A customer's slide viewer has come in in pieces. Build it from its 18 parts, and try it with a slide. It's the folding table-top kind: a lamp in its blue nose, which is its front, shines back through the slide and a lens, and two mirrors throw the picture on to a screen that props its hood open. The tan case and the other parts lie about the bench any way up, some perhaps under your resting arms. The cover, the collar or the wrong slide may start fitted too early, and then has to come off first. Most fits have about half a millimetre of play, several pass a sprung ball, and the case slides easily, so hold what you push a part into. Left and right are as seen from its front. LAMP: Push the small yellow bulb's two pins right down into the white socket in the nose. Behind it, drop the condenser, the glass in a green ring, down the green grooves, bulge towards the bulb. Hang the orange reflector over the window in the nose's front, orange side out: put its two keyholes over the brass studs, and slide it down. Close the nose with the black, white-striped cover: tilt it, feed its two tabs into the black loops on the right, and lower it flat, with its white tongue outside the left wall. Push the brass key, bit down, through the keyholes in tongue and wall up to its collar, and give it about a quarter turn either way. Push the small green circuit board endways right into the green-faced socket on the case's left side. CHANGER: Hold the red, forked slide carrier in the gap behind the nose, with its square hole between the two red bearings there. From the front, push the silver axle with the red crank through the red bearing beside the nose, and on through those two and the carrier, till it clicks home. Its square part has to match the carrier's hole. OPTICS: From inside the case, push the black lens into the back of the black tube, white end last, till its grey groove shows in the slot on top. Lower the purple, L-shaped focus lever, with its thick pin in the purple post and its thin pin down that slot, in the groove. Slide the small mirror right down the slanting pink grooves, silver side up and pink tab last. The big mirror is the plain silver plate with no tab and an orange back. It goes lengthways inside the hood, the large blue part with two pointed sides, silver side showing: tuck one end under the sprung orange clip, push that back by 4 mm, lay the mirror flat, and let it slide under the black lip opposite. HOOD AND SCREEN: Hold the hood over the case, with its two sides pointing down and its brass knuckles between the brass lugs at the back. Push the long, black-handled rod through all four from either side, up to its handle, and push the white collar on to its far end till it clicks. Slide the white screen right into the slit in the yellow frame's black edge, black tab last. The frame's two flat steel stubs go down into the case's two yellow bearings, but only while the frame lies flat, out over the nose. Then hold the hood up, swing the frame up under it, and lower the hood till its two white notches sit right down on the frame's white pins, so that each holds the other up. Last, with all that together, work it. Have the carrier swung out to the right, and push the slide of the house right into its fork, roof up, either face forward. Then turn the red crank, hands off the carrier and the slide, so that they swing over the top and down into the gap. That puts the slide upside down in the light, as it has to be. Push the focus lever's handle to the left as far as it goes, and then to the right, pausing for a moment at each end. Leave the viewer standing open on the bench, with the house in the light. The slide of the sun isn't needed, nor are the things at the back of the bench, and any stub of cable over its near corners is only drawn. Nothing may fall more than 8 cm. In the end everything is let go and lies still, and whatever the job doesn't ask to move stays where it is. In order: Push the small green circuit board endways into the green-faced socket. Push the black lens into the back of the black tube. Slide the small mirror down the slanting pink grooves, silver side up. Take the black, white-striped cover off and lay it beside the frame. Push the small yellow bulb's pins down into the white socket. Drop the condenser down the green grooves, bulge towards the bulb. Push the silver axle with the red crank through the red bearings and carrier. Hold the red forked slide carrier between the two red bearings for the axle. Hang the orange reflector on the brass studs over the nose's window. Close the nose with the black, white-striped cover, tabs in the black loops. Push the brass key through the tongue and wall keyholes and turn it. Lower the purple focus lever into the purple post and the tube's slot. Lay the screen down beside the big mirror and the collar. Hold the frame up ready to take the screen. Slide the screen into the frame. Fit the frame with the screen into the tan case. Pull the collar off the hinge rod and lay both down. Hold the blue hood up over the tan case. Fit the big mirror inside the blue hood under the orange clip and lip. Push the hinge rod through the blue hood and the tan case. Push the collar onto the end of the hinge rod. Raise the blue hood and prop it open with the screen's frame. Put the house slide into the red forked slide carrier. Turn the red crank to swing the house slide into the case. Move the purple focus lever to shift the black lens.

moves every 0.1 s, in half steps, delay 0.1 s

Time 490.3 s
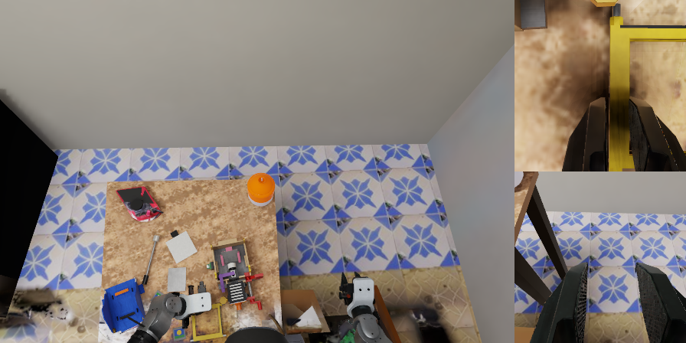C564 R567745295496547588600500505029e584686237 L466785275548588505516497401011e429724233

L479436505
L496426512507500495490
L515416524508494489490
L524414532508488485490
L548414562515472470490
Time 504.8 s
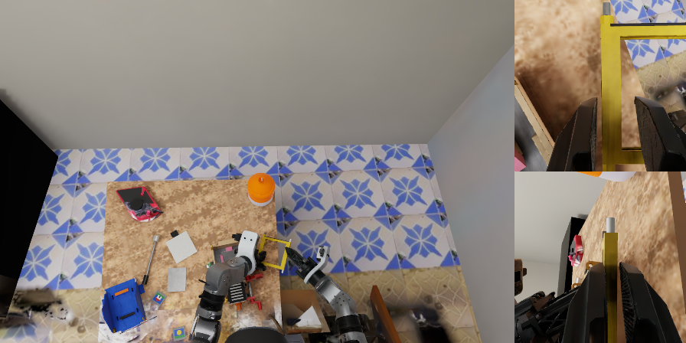C564 R527765317436520574533594503008e565739243 L509773316545575548589466469022e472741258

R496498499 L471464478
R494496501 L458448484508496511500
R494496499 L447436492517496519500
R496496499 L431444500538502532500
R496496501 L422454507553508540500
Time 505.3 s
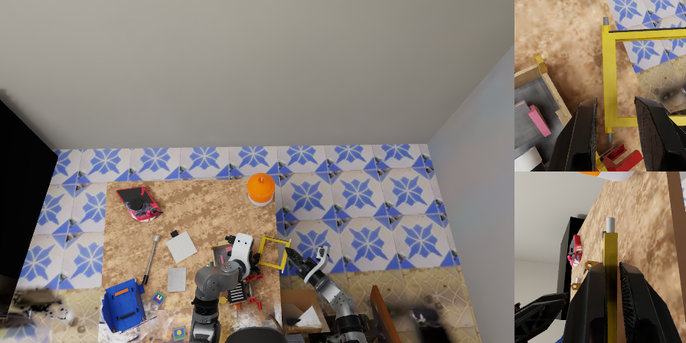C564 R527765317436521574534594502008e565739243 L503762314541574554591474466022e469741257

R496496501 L424472509562516547540
R496496501 L432480510562522547540
R496496501 L431488514560528549540
R494494501 L437490515558534549527
R496496499 L437492517553538552515
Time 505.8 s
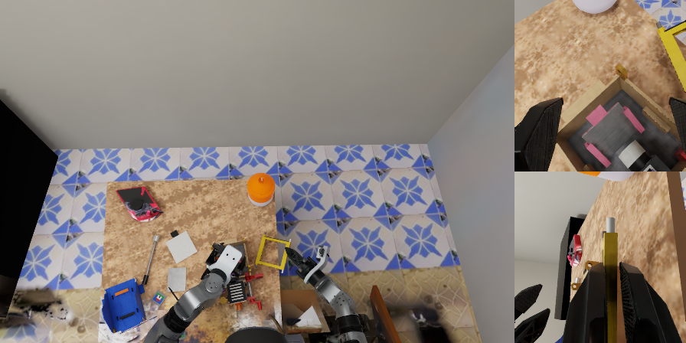C564 R527765317436521574534594502008e565739243 L487758314531559574583521448072e445736251

R496496499 L437492517549542554505
R496496499 L437494517540544556500
R496496499 L433500518536544560500
R496496499 L433502516529546563500
R498496500 L433500518527546567500
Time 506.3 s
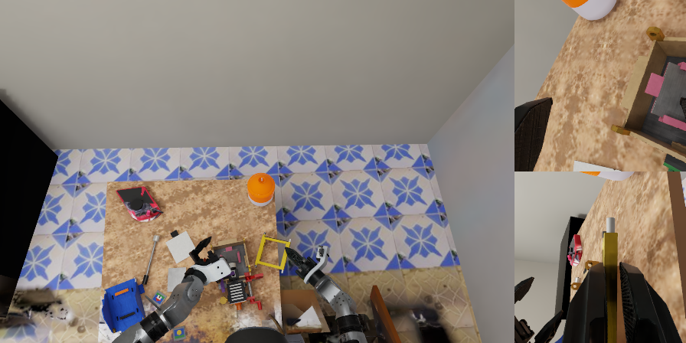C564 R527765317436521574534594503008e565739243 L476759316538552576545562435081e431723246

L433502518520544570500
L433506516514542573500
L429510516507540576500
L427512514503538577500
L427516514497534576500
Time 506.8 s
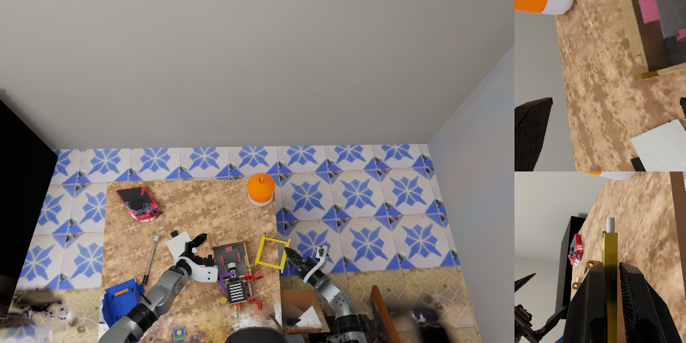C564 R527765317436520574533594503008e565739243 L467762317537566565485574434081e428714249

L425516513495530578500
L423518515490526579500
L427520514488524579500
L427526514486520579500
L425528513484518581500
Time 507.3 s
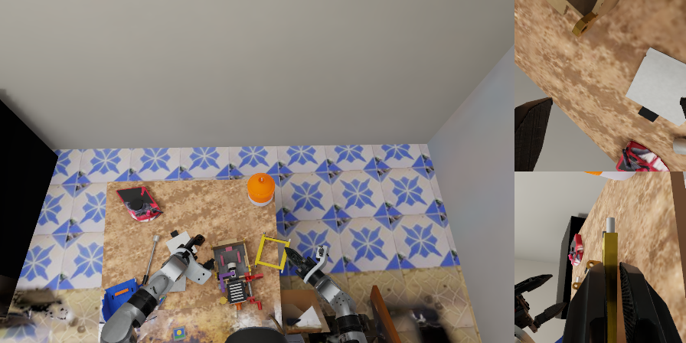C564 R527765317436520574533594503008e565739243 L457767317510586551433543439081e431711255

L431536514485514573500
L433540513486510565500e534528533
L446536512492502543500e525530520
L453526515500498528500
L465508515504496513500
